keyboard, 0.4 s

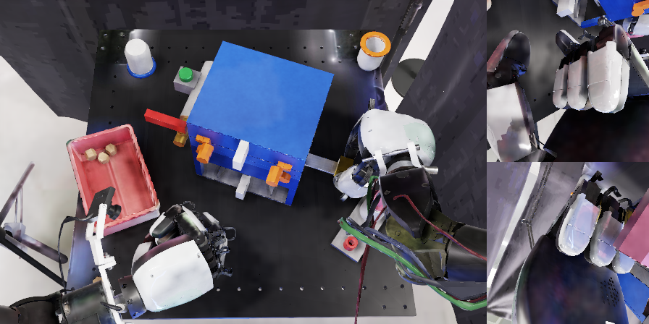R 161 666 283, -59 77 23, -37 0 -93, 23, tips 33 93 70, 33 45 76, 25 75 6, 39 75 -6, 52 74 -22. L -66 668 198, 18 74 64, 94 -33 12, 30, tips 23 -96 69, 22 -40 71, 23 -72 9, 39 -70 -3, 56 -67 -12. Camera 721, 1 92 40, 100 -1 0

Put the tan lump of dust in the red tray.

R> a11 r1 w4 x23 L> a28 f1 s14 k11 q10 l5 z6
